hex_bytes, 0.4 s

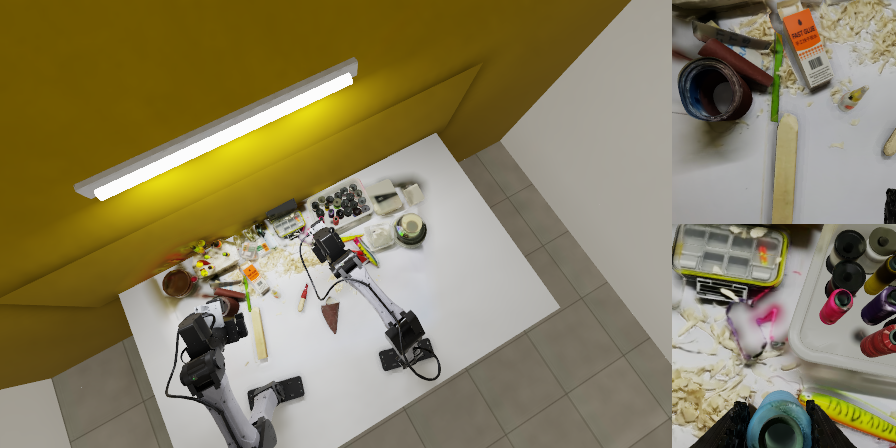R -52 1144 260, -32 80 50, 81 -4 59, 26. L -330 1017 -16, -8 90 43, 96 -4 26, 94. Camera 1314, 0 96 27, 100 0 0

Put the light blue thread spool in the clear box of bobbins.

98F9578F37577FD8E2D63800800800800800800000
